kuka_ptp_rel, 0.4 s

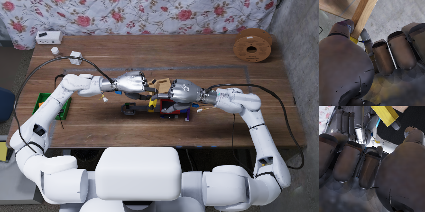R joints -47 -48 -8 -105 -28 69 8, 374 -34 322, 9 73 -68, -38 -60 -70, 53, tips -60 -131 237, -57 -196 237, -23 -145 131, -4 -146 130, 13 -153 123. L joints 18 49 43 -91 64 -57 37, 450 -8 264, 19 -64 -75, 23 -71 67, 14, tips -56 160 215, -58 184 215, -29 158 121, -10 158 117, 5 162 110. Camera -166 -42 1252, 50 1 -87, 1 -100 0

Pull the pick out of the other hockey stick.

R: PTP_REL {A1 0.00, A2 -0.15, A3 -0.05, A4 -0.06, A5 0.00, A6 -0.08, A7 -0.17}
R: GRIP(51.3)
L: PTP_REL {A1 -0.17, A2 0.15, A3 0.33, A4 -0.04, A5 -0.09, A6 0.19, A7 0.12}
L: GRIP(0.0)
